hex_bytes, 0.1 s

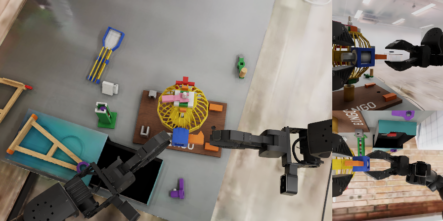R 127 871 231, -99 -3 10, 3 -100 0, 34. L -4 870 229, 75 4 66, -2 100 -4, 39. Camera 1013, 0 94 33, 100 0 0

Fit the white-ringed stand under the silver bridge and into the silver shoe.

7C084E7ED7C778A83AAF3800800800800800800A19
